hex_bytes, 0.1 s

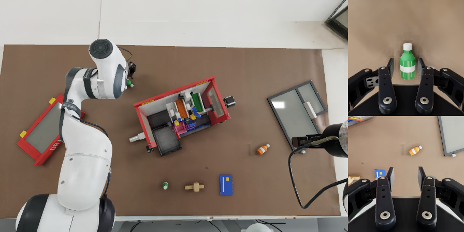R 381 548 7, 0 100 0, 100 0 6, 40. L -205 872 295, 0 100 5, -65 4 -76, 46. Camera 890, 2 99 14, 100 -2 0

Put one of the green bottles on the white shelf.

80080080080080080089E8008008008008008007AD
